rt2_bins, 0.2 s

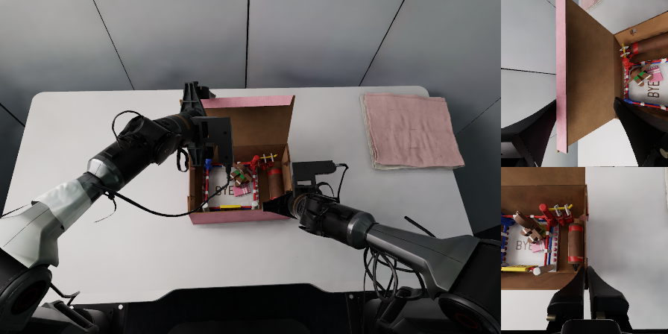R 259 -134 98, 42 2 -91, 4 -100 0, 5. L 400 53 232, 60 -37 -71, -77 -4 -64, 91. Camera 6 3 859, 41 -5 -91, -4 -100 3

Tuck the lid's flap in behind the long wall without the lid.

0 128 128 128 128 128 128 255 110 127 128 126 132 128 22
